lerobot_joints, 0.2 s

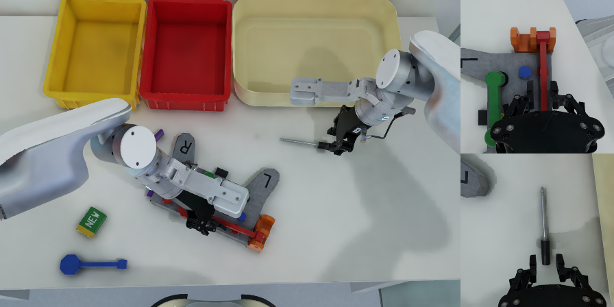R joints 96 37 -117 -67 40 27 58, 517 -221 52, 4 21 -98, 99 -16 0, 27. L joints -84 35 102 -94 -40 15 -54, 350 -5 66, -22 -57 -79, -93 37 -1, 21. Camera 162 5 857, 37 -3 -93, 2 -100 3
{"right_j1.pos": 95.9, "right_j2.pos": 37.4, "right_j3.pos": -116.6, "right_j4.pos": -66.8, "right_j5.pos": 40.1, "right_j6.pos": 27.1, "right_j7.pos": 58.5, "right_grip.pos": 39, "left_j1.pos": -84.2, "left_j2.pos": 35.4, "left_j3.pos": 102.0, "left_j4.pos": -93.5, "left_j5.pos": -39.5, "left_j6.pos": 14.8, "left_j7.pos": -53.7, "left_grip.pos": 30}

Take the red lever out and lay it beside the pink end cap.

{"right_j1.pos": 95.9, "right_j2.pos": 37.4, "right_j3.pos": -116.6, "right_j4.pos": -66.8, "right_j5.pos": 40.1, "right_j6.pos": 27.1, "right_j7.pos": 58.5, "right_grip.pos": 39, "left_j1.pos": -83.0, "left_j2.pos": 34.2, "left_j3.pos": 102.6, "left_j4.pos": -93.3, "left_j5.pos": -39.0, "left_j6.pos": 15.0, "left_j7.pos": -52.3, "left_grip.pos": 32}
